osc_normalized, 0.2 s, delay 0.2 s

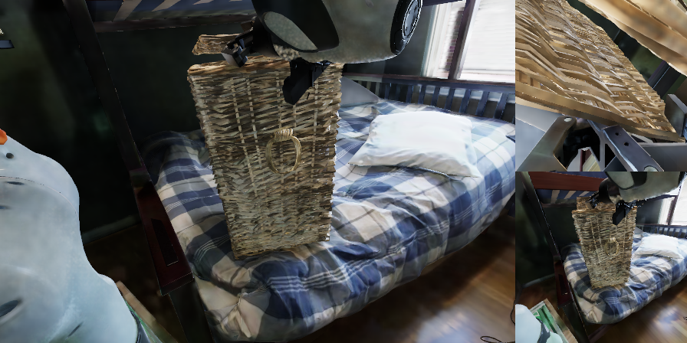R 439 105 582, 26 96 1, -82 23 -52, 60. Camera 19 -300 573, 65 60 -46, 63 -77 -10

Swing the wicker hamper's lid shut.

[0.000, 0.001, 0.002, 0.000, 0.000, 0.000, -0.35]
